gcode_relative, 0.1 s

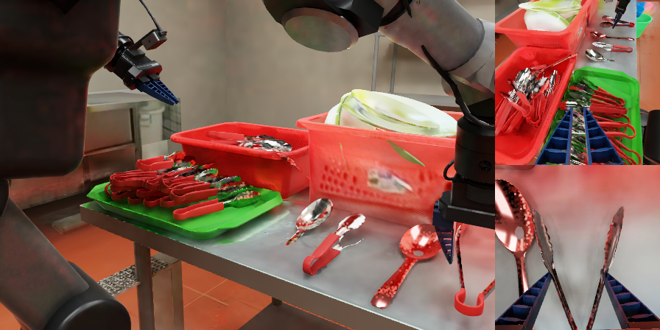R 425 -528 42, 22 4 -97, 19 -98 0, 76. L 332 143 235, 44 -68 -58, -87 -48 -8, 15. Camera -234 -723 352, 66 71 -26, 73 -68 0

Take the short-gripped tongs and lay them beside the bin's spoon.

T1 G91 G1 X0.3 Y-0.4 Z-1.9 A0.0 B0.0 C0.0 S52.1
T2 G91 G1 X0.0 Y0.0 Z0.0 A0.0 B0.0 C0.0 S16.0
